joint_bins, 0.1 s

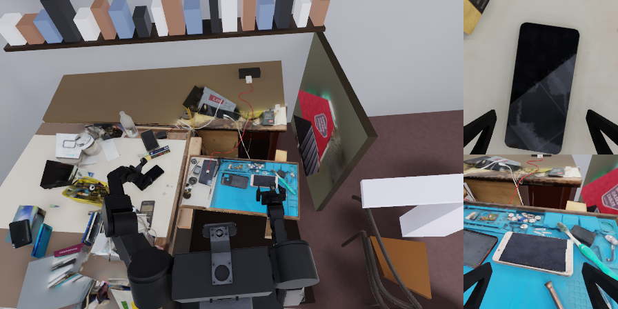R joints 5 5 -2 -105 -5 0 31, 438 -240 77, 93 -1 -37, -1 -100 0, 99. L joints 51 -33 -15 28 15 -59 -47, 571 426 37, 33 -23 -92, -61 -79 -2, 99. Camera -116 -31 1218, 56 -3 -83, -8 -100 -2

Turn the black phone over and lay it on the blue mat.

128 128 128 128 128 128 128 252 130 129 125 123 122 127 137 253
